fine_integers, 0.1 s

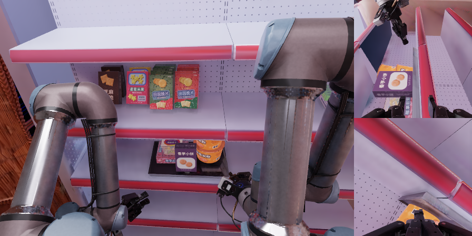R 435 -112 60, 90 21 -38, -38 80 -46, 0. L 341 235 13, 66 -75 1, 1 0 -100, 37. Camera -246 13 790, 83 11 -55, 10 -99 -5
43528,-11225,6039,-7263,18217,-1918,0,34137,23525,1331,-6650,17944,-18064,3706

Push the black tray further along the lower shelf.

45084,-13006,5463,-6368,18669,-804,13,34116,23516,1338,-6665,17948,-18062,3677
